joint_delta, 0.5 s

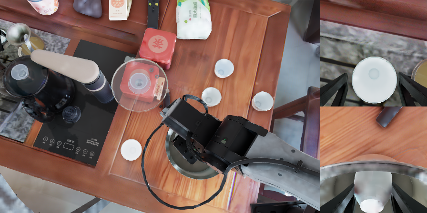R joints 51 100 66 -45 2 11, 225 -43 60, 15 13 -98, 64 -77 0, 47. L joints 27 158 141 -45 18 30, 585 543 3, 54 -8 -84, -13 -99 1, 72. Camera 173 38 630, 24 -2 -97, -6 -100 1

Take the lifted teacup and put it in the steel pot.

R500500500500500502493 L502500508491501498501
